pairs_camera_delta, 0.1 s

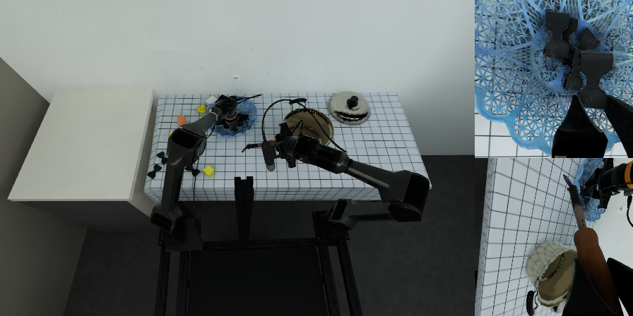R 145 -49 844, -16 -13 98, -24 -96 -17, 30. L -12 -152 1130, 14 17 98, 98 -17 -11, 32. Camera 1008, -2 -46 -89

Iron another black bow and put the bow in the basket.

R: position x=+0 y=+0 z=+0 rotation rx=+0.0 ry=-0.1 rz=-0.1 grip=-30 | L: position x=+6 y=+2 z=+16 rotation rx=+0.9 ry=-1.4 rz=-1.5 grip=-32
